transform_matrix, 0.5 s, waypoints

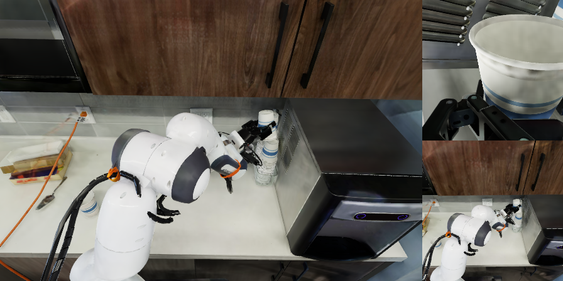R 633 -476 394, 52 -81 27, 84 42 -34, 73. Camera -150 -208 1004, 73 -2 -68, -1 -100 2
matrix: -0.163 0.841 0.515 0.633 -0.400 0.421 -0.814 -0.476 -0.902 -0.339 0.267 0.394; gripper: 0.073

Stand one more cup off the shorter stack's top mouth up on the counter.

matrix: -0.183 0.838 0.514 0.633 -0.413 0.409 -0.814 -0.474 -0.892 -0.361 0.271 0.394
